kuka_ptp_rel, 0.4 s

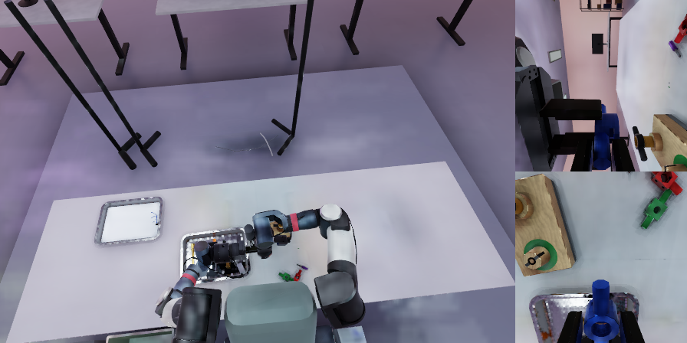R joints -90 -36 74 -108 -71 87 94, 271 -10 182, 0 -2 -100, -100 -1 0, 29. L joints -26 34 -26 -78 133 67 -65, 270 24 176, 2 -100 1, 0 -1 -100, 13. Camera -94 23 1422, 53 -3 -85, -9 -100 -2

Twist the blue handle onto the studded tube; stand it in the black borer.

R: PTP_REL {A1 0.00, A2 -0.01, A3 0.05, A4 -0.19, A5 -0.06, A6 -0.12, A7 0.01}
R: GRIP(0.0)
L: GRIP(28.2)
